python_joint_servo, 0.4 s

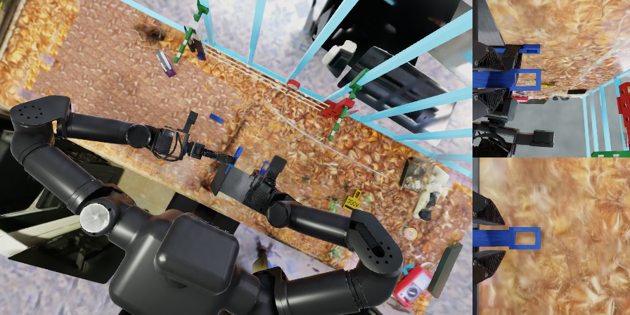R joints 62 -147 -33 -146 -156 -23 -51, 271 -112 18, 17 1 -99, 6 -100 0, 33. L joints 92 98 50 -138 133 7 -13, 263 34 128, 23 -94 -27, 1 -28 96, 22. Camera 295 32 996, -1 -1 -100, 52 -86 0
right.servo_j([1.089, -2.570, -0.582, -2.546, -2.718, -0.393, -0.882])
right.gripper.move(0.033)
left.servo_j([1.604, 1.713, 0.865, -2.400, 2.322, 0.120, -0.234])
left.gripper.move(0.022)

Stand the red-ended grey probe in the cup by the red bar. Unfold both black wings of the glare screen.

right.servo_j([1.095, -2.578, -0.584, -2.546, -2.717, -0.415, -0.892])
right.gripper.move(0.016)
left.gripper.move(0.036)
